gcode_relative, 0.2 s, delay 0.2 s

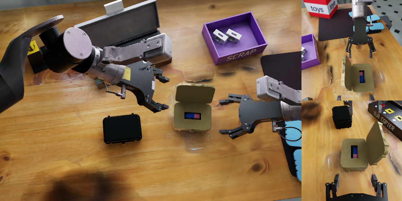R 368 -183 41, 10 83 -55, 99 -12 -1, 70. L 413 -27 107, -7 -71 -71, -100 10 0, 61. Camera 125 14 812, 36 -2 -93, -5 -100 0

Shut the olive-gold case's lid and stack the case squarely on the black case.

T1 G91 G1 X-0.3 Y-0.2 Z0.2 A0.0 B0.0 C0.0 S70.3
T2 G91 G1 X2.1 Y-6.4 Z0.6 A0.0 B0.2 C-0.1 S59.8
